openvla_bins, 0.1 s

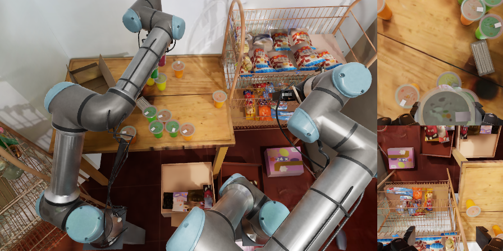R 349 -95 802, -2 1 100, -100 2 -2, 88. L -141 -354 1114, 1 48 88, -90 39 -21, 75. Camera 1066, 0 -48 -88

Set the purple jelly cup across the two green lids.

128 128 128 128 128 128 255 117 124 125 128 128 128 103
